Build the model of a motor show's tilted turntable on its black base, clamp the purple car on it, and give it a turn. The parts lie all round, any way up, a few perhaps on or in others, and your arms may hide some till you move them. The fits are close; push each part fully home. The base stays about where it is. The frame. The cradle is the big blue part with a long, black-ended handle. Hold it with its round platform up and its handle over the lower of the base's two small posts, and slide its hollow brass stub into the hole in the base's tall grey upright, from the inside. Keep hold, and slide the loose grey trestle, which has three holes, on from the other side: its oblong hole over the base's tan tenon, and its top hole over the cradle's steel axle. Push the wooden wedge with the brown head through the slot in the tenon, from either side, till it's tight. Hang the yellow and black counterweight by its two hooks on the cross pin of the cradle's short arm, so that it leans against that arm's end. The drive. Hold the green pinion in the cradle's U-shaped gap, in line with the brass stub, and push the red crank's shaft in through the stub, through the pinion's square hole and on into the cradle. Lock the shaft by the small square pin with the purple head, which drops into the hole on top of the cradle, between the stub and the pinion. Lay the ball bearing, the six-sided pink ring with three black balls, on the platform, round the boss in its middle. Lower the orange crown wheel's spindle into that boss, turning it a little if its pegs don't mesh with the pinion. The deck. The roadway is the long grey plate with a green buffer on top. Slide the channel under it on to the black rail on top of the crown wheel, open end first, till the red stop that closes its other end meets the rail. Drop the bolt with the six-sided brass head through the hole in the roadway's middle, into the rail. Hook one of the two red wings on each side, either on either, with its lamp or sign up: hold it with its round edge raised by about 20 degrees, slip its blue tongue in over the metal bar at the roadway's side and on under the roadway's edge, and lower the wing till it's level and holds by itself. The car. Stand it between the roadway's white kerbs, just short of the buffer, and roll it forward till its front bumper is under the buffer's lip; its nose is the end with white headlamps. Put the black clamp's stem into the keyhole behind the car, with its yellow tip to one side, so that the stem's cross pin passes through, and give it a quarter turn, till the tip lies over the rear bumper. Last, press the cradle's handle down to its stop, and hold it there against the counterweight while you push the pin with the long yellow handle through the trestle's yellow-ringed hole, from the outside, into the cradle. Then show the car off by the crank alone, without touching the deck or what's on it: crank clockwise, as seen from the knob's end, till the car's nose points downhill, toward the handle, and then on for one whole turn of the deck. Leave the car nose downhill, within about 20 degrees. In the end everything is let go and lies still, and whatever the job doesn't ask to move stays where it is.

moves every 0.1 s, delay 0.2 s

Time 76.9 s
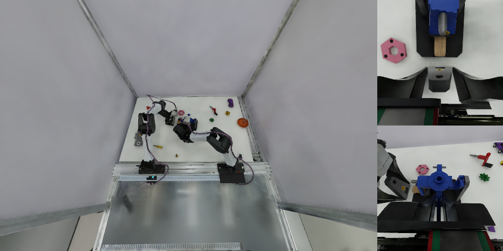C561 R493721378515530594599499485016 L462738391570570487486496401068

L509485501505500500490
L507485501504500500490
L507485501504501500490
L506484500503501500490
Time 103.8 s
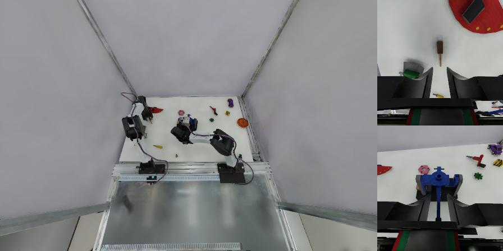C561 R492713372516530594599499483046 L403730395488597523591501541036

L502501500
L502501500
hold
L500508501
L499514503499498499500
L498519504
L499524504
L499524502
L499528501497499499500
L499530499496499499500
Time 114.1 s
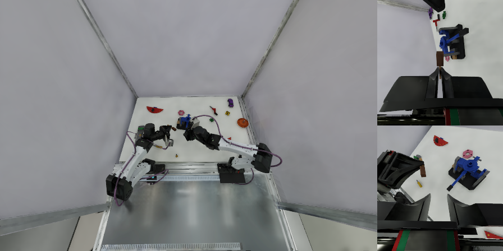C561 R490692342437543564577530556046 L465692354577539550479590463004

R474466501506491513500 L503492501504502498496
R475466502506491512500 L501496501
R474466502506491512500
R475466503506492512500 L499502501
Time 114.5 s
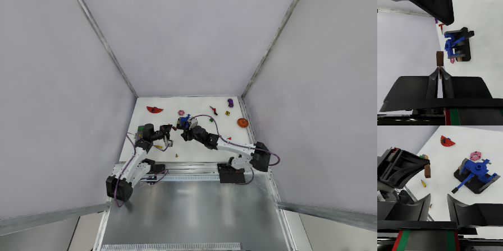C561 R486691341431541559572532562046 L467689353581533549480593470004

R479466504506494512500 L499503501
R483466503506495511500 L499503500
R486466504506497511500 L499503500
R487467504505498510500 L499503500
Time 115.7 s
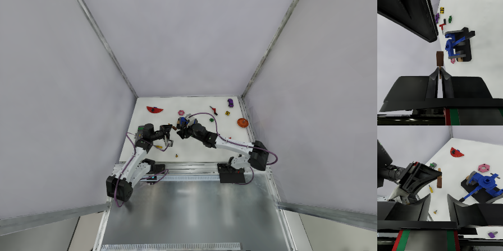C561 R479683342422529556563536569046 L467689353581532549481594470004

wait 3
R496503504
R491506508500501500500
R487508511
R486510512499501499500
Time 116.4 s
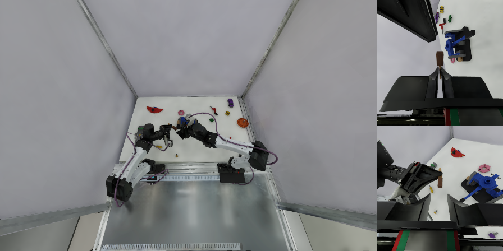C561 R479682342422529555563536569046 L466689354581533549481593470004

R488508510
R489503509
R492501506
R493502505
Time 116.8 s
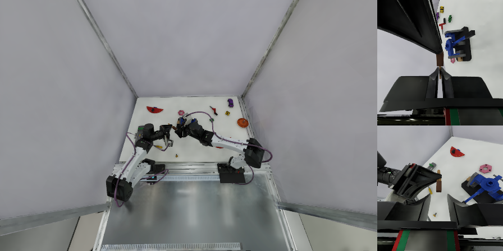C561 R475685345423531556564536569046 L466689354581533549481593470004

R493503506
R493503505
R494503505
R495503504
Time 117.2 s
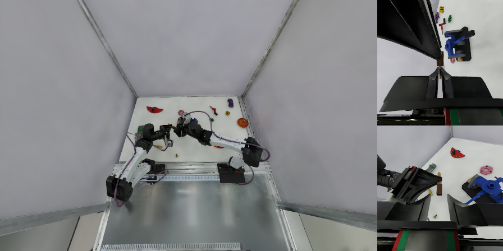C561 R473685347423530556564536568046 L466689354581533549480593470004

R495503504
R495503504
R496503503
R497503502
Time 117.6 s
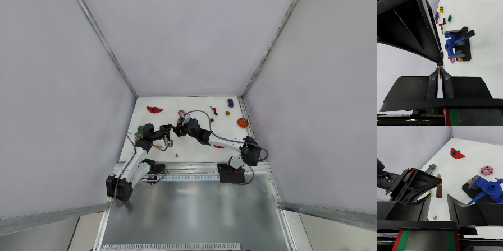C561 R472686348423530556564536568046 L466689354581533549481593470004

R498502502500501500486
R498502501500501500486
R498502501500501500490
R499502500
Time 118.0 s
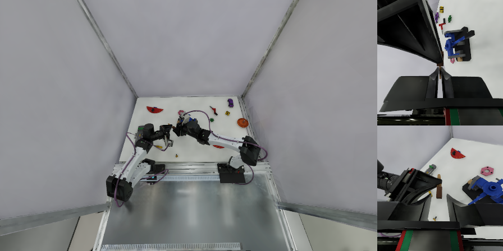C561 R471686348423530556564536568038 L466689354581533549481593470004

hold
hold
R500501499500500500469
R500501500500500500469
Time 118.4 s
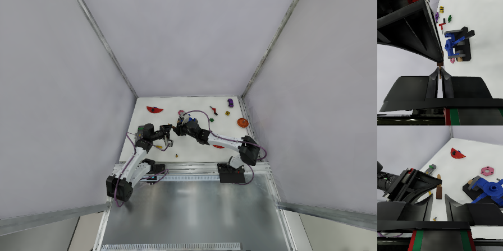C561 R471686348423530556563536568032 L466689354581533549481593470004

R501501500500500500480
R500501500500500500486
R500501500500500500486
R500501500500500500486
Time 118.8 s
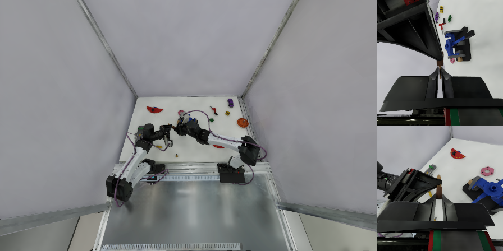C561 R471686348423530556564536568015 L466689354581533549481593470004

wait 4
L500499499500500500531
L500499499500500500531
L500499500500500500526
R501502499
R501503499
R501503499
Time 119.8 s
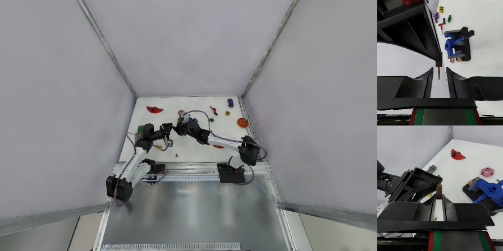C561 R470686349422529556563536569015 L466689354581533549481593469034

R502503499
R502503499 L495497497
R502503499 L491496495
R501503499 L485493492
R501503499 L484491489501501500500
R501503499 L480493492497497500500
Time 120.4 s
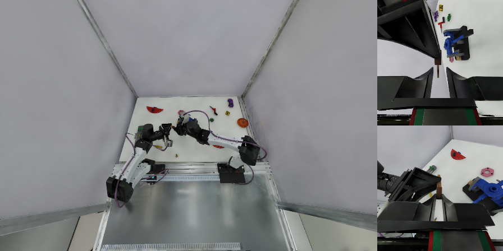C561 R470686349422529556563536569015 L464689353579534551481593468034

R502503500 L477493497493494500500
R502503500 L471493501489490499500
R502503500 L466493502487487498500
R501503499 L464496498485485497500
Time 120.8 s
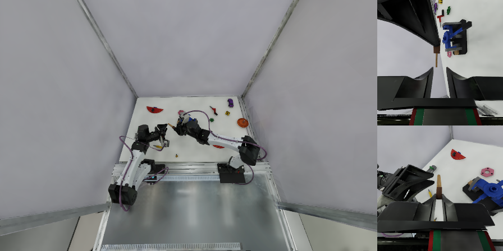C561 R470686349422529556563536569015 L456688352575536555484592463034

R501502499 L464500495483485496500
R500503500498504498490 L465501492482484494500
R500504502496507496490 L465500491481484493500
R499511505494514494490 L466501488482484491500
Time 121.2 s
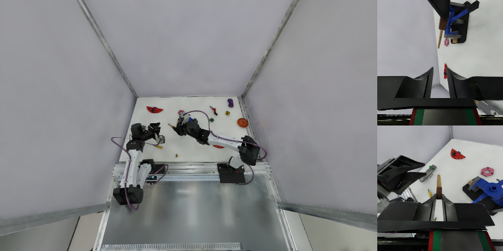C561 R471686349423530556563536568015 L443686353564542564493587451034

R496515507493519493490 L467500487482484490500
R494518511493524493490 L468501485483484489500
R496521514494527492490 L470501485484484488500
R499524517496529492490 L470506494486486487500
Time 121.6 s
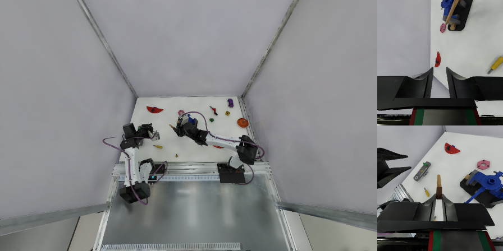C561 R471692349431538562573534560015 L429686352552549570510578438034

R500525518498530492490 L470511502487488487500
R502516515499523495490 L482509505491493490500
R502512514501521496490 L493507518495501491500
R502509514503520497490 L502502529499506491500
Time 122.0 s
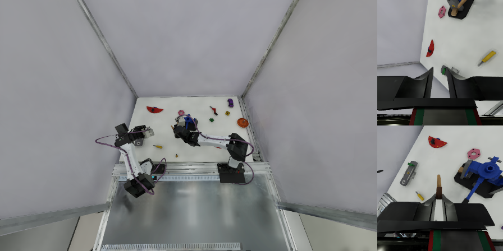C561 R469702351451548573587527540015 L417690350543556571529565430034

R499510514504521496490 L503499540502509491500
R497515513505520495490 L506499548503511490500
R500518512505520494490 L508500551503512489500
R502516513506520495490 L512498550504513489500
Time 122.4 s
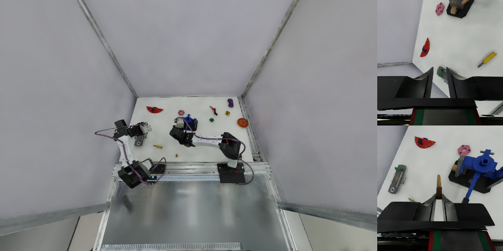C561 R468709354467550580594521526015 L414695357549558565533556424034

R502513513507518495490 L516497549505513488500
R502510512508517496490 L519502547504513487500
R502509511509516496490 L521506544503513487500
R502509511509515496490 L523509541502513487500
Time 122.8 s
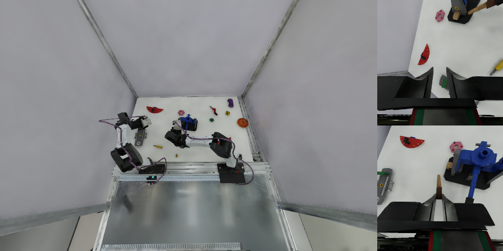C561 R468717357482549585598514513015 L416700371561555557531550419034

R502509511510515495490 L525511539502512487500
R502509511510514495490 L527512537502512486500
R503508510511514495490 L529515533502511486500
R504507509511513495490 L529517530501511486500
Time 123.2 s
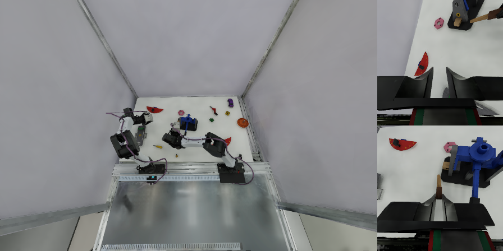C561 R467723359494545589600509503015 L421708383572550548527544414034

R504506509511512495490 L529518527501511487500
R504501507509509496490 L523507520502508489500
R504499507509508496490 L522506516502507490500
R504496506509507497490 L521504513503506491500
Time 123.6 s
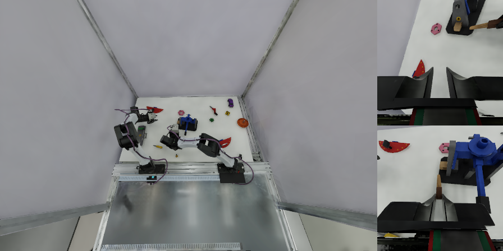C561 R467729361504539592600504494015 L428718391580545539523538410034

R502496506509507497490 L521506513502507490500
R502497505508507497490 L520508512501506491500
R501497505508506498490 L517505510501506491500
R502497506508506498490 L513498507503504493500
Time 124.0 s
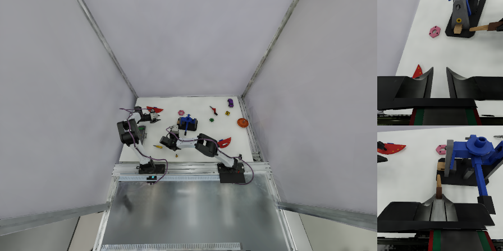C561 R468731363508535593600502490015 L432723394584541535521536409034

R504498506508506497490 L510492506503503494500
R503498507508506498490 L509490504503503495500
R502497509507505499490 L509490502503503495500
R502495510506504500490 L509491502502503495500
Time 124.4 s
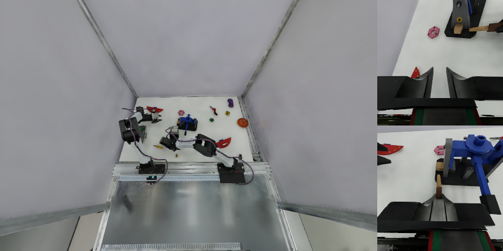C561 R469733364512532594599500488016 L434725396585540534520534408034

R502494512506503501490 L509491502502503495500
R502494510506503500490 L507492502502502495500
R504496508505503499490 L505495501501502497500
R508497507504504497490 L502499499
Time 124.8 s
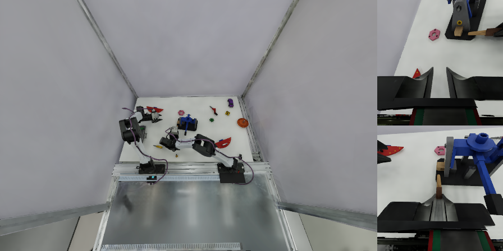C561 R467734364511530595599502487016 L435724396587537533520536409034

R509499505503504496490
R509499505503504496490 L500502498
R509499505503504496490 L500502498
R508500504503503496490 L500502499
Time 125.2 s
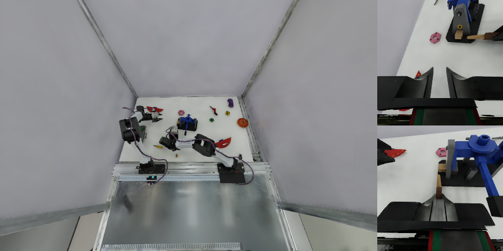C561 R467733365511529595599504487016 L436722397588535532520536409034

R506499503502502497490
R503498501
hold
hold
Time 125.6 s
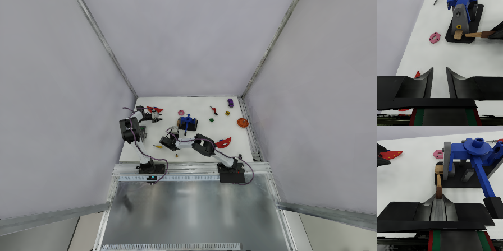C561 R469733366515526595599501485016 L436723397588535532519535408034

hold
hold
L502497504495498502500
L504493508490496504500
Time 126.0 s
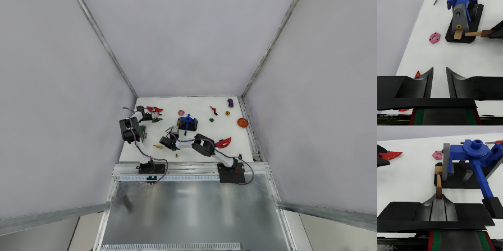C561 R469733366515525596599500484016 L436723397588535532519536408034

L507486515484493506500
L508483518479489509500
L508481518475484510495
L508482515473481510495
L509479513473477509492
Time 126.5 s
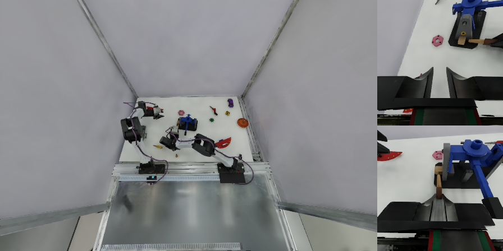C561 R469733366515525596599500484016 L441715403585543531521526406033

L510475513474474508495
L512471513476472506493
L515466513478470505500
L519462512481468503492
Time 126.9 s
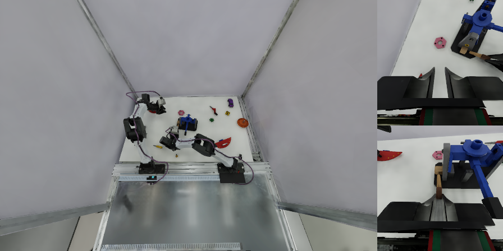C561 R469733366515525596599500484016 L447709407578554533533510406025

L523460512483467501494
L528470511486469500488
L531476511489472500491
L528484512492476500494
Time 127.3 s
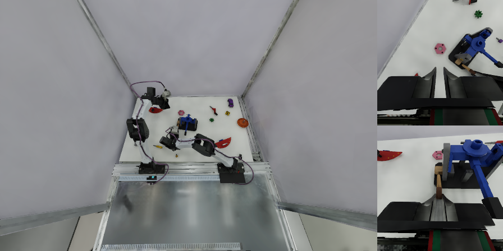C561 R469733366515525596599500484016 L457699410569562538552495415016

L522497512490476500500
L516510512486476501500
L509522510481475501492
L505527507479474502492
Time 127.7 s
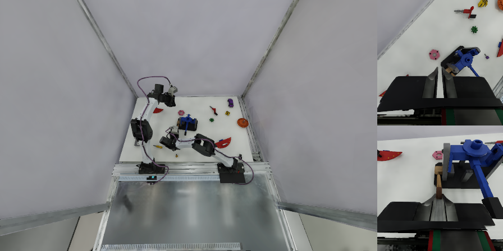C561 R469733366515525596599500484016 L469695410563566542565485426008

L502526502479474503500
L500522499480474504500
L500520499482474505500
L499521498482474505500
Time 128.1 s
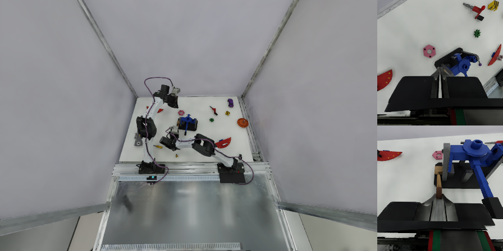C561 R469733366515525596599500484016 L474704409555575537577471444000

L497523497484475506500
L496524497485476506500
L495523498487477507500
L495521500489478507500
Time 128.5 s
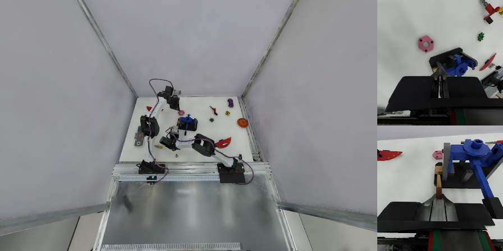C561 R469733366515525596599500485016 L476712406546584530587465465000

L495519502492480507500
L494517503494482507500
L494515504496484507500
L494515505497486506500
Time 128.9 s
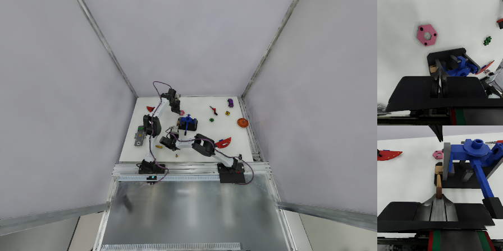C561 R469733366515526596599500485016 L477719403538590524593465484000

L494516505498487506500
L494517505498488506500
L493519504498489507500
L494522504498490507500
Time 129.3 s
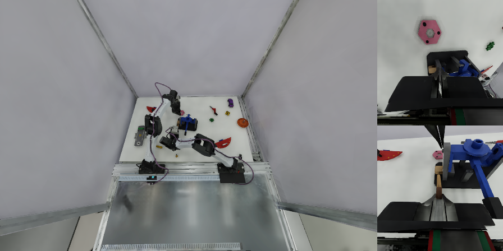C561 R469733366515526596599500485016 L477723403533592522594467495000

L493524503498490506500
L494524504499491506500
L493518505500492505500
L494517508502493505500
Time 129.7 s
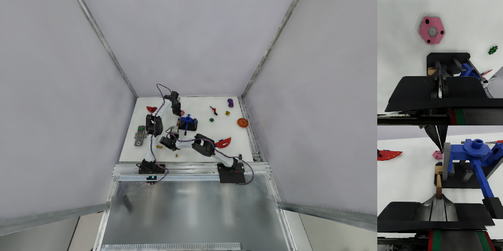C561 R469733366515526596599500485016 L477727402529594520595470501000

L494516508502494505500
L494517508502495505500
L494518508502495505500
L494519508502495504500
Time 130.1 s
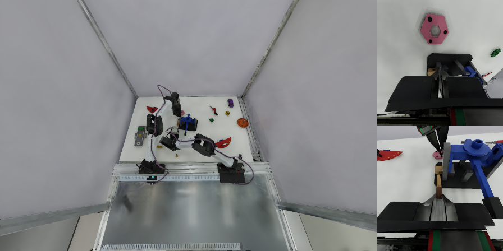C561 R469733366515526596599500485016 L477730401528594519596471505000

L494518508503495504500
L494515508503496504500
L494512508503496504500
L494509508503496504500
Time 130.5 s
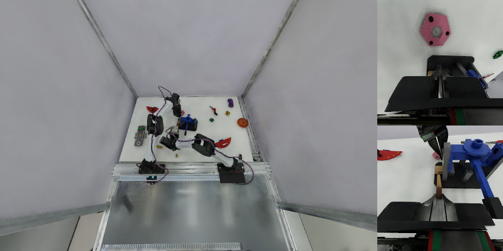C561 R469733366515526596599500485016 L477733401527595518596471506000

L494508508503496504500
L494507508504496504500
L494507508504496504500
L495507506503497504500
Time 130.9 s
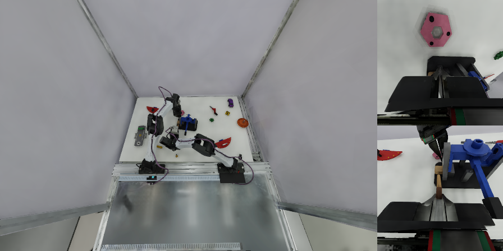C561 R469733366515526596599500485016 L477734402527595518596471506000

L496503504502498503500
L498500504
hold
hold
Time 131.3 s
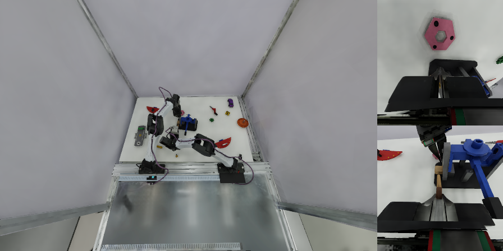C561 R469733366515526596599500485016 L476736403524595521596474508000

hold
hold
R500501502500504499490 L501502499
R500502504500507498490 L500506500
R500502508500509498490 L500508499
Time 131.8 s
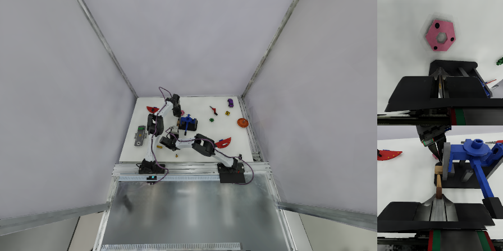C561 R469733366515526595599500484016 L476736403523595522596475508000

R502508510500509497490 L500510499
R511518506500507493490 L500509498
R515520504500506492490 L500508499
R513517503501504493490 L501508499
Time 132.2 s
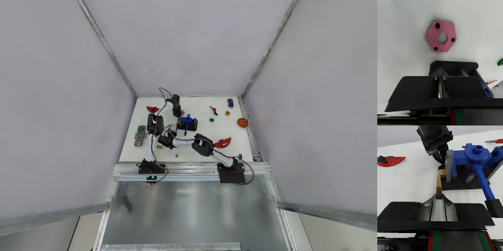C561 R466729368518528594598504480016 L476737403523595522596475508000

R507511504502503495490 L500509499
R504509505503503497490 L500509498
R504509505503503497490 L500509499
R504508504503503497490 L500510498
